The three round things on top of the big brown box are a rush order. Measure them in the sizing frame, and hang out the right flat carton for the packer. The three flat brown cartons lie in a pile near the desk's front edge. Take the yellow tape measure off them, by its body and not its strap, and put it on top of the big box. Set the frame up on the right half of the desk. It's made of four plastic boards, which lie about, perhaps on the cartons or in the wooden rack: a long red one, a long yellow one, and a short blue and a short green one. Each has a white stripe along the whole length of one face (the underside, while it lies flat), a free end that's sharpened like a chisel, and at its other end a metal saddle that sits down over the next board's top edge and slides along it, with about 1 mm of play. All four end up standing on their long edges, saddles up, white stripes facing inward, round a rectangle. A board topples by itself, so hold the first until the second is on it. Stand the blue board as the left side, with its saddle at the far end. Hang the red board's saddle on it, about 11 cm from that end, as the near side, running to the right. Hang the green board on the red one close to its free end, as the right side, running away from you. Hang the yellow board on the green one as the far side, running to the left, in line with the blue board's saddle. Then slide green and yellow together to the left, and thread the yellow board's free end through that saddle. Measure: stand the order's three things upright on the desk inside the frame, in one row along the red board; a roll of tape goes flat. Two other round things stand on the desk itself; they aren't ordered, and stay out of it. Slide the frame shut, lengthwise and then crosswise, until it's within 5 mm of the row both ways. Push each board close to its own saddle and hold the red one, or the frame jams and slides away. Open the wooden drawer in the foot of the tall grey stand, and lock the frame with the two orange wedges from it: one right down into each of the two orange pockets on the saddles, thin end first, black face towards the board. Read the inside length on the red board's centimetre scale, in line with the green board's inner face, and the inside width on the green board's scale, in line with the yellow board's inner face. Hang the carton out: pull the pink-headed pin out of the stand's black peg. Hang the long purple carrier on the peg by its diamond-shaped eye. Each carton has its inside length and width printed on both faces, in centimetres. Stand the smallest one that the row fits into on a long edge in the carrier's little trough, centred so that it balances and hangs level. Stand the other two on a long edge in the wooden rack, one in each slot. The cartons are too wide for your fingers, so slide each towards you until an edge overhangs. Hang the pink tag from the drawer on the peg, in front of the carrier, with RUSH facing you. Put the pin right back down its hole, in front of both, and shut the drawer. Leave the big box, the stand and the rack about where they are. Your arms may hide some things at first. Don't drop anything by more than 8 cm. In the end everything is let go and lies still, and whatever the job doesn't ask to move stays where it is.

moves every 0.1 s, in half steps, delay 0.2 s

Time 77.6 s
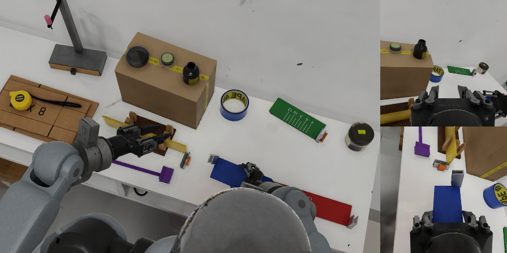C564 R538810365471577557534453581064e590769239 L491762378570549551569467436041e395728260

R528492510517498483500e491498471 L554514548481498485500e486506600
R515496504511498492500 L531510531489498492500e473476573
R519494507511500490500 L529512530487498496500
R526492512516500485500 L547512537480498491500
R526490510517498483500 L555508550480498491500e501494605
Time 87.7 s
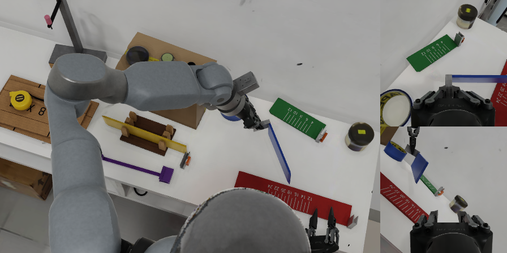C564 R598806339526519595578438491041e578747188 L559805401553585503523489403013e445697370

R533514464504512536500 L496496511507534507490
R533516466504512536500 L497496509507534507490
R534518470504510536500 L500494510507534505490
R534516472505510532500 L497496509507532505490
R532516474502510526500 L496498511505526505490
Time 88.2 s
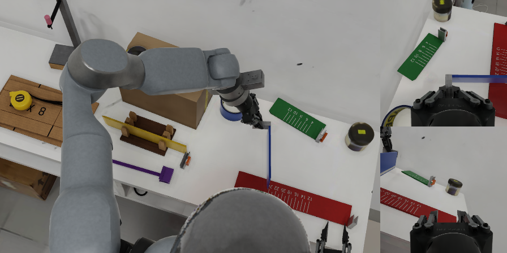C564 R606810330529526592593468479041e576744184 L559804400547588491490495401013e455689372

R523514480502508522500 L499496508505520503490
R513508490502502512500 L500496510502510502490
R511506490502502510500 L499496506502508500490
R513508490500504512500 L499496506502510502490
R511506490502504510500 L499498504502510502490
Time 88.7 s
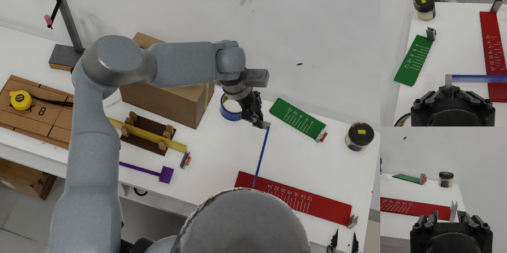C564 R613813326530529591595488472041e577742182 L558804400542590486472498404013e462687373

R509506492501502508500 L503496506502510500490
R509508490501502508500 L499498506502508502490
R509506490501502508500 L499496506502508502490
R507506491500502510500 L501496504502508502490
R505504493499502506500 L499496506500506500490
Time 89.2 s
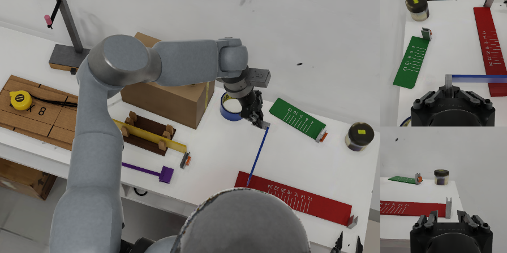C564 R616814324530530590595496469041e578741182 L558805400539590483463499407013e464686373

R504502497 L501496504
L499498506
hold
hold
hold
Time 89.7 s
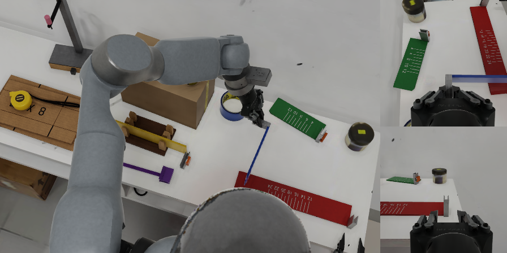C564 R617815323530532590595500468041e578741182 L558804401539590482460499408013e466686373

hold
R504508522
R508514539502500502500
R509514545
R504512526
R501508520
R501510520
R504508522
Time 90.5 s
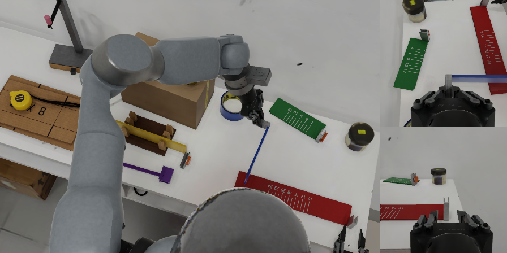C564 R619818330530531590595500468041e579747187 L558804401539590482460499408013e466686373

R501506518
R500506514
R500504512
R500506510
R498504512
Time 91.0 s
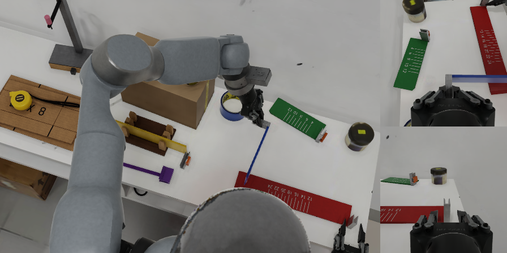C564 R621819334530531590595500468041e580750190 L558804401539590482460499408013e466686373

R498506512
R497502509
R496502503
R496502501
R496502501500498500460
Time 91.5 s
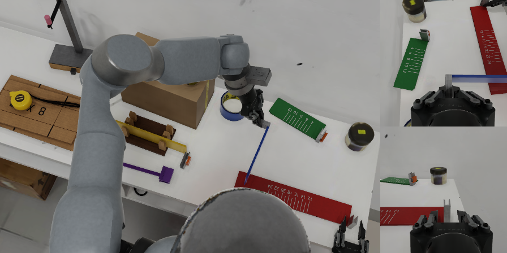C564 R621820336531531590595501468041e580751192 L558804401539590482460499408013e466686373

R496500501500498500460
R496498501500498500471
R498498500500500500488
R498498500500500500488
R498498500500500500488
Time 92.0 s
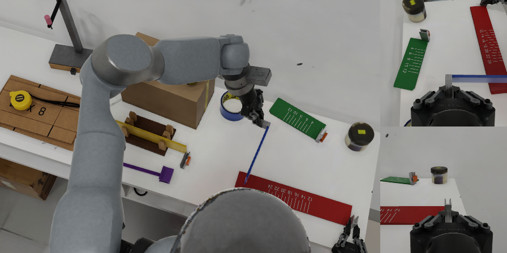C564 R621820336530531590595501468013e581751192 L558804401539590482460499408013e466686373

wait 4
R519478495
R540458487
R539460490
R541468491500496498490
R551470488498490498490
R569462487497490496490
R549448500493482493490
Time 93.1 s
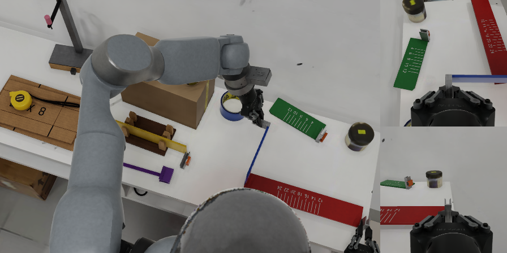C564 R629814334528532590596501470013e586747189 L558804401539590482460499408013e466686373

R527434516490472491490
R517440519495478493490
R510444523494476491490
R494446527490468489490
R494436537491464483490 L500512500
